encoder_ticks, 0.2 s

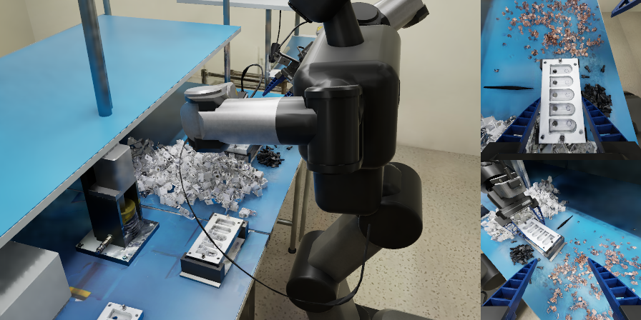R joints 77 -77 -45 -114 24 -37 -5, 259 -414 139, 62 44 -65, 58 -82 -1, 101. L joints -88 14 -83 -73 -83 -41 -68, 315 -244 62, -8 -62 -78, -100 5 6, 79. Camera -49 917 755, 26 -81 -54, -95 -30 0
2926,1168,1533,746,2320,1630,1994,101,1045,2211,1108,1222,1102,1583,1270,79

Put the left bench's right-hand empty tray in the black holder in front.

2926,1168,1533,746,2320,1630,1994,102,1040,2206,1109,1230,1105,1576,1273,38
